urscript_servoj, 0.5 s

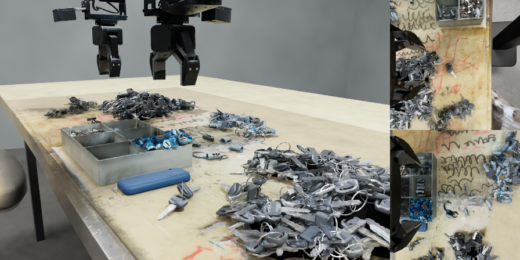R joints -70 -33 91 -107 -157 14 -84, 352 -35 129, 0 0 -100, -1 -100 0, 107. L joints -105 67 -128 -113 -28 -40 -57, 340 282 136, 0 -1 -100, 1 100 -1, 68. Camera 6 -637 226, 54 81 -25, 83 -55 1
servoj([-1.2187, -0.5709, 1.5832, -1.8719, -2.7462, 0.2456, -1.4606]) # right
rq_move(0) # right
servoj([-1.8398, 1.1722, -2.2253, -1.9639, -0.4860, -0.7039, -0.9915]) # left
rq_move(91) # left

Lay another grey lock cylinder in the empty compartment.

servoj([-1.1933, -0.5470, 1.6214, -1.8310, -2.7409, -0.0192, -1.4155]) # right
rq_move(80) # right
rq_move(88) # left
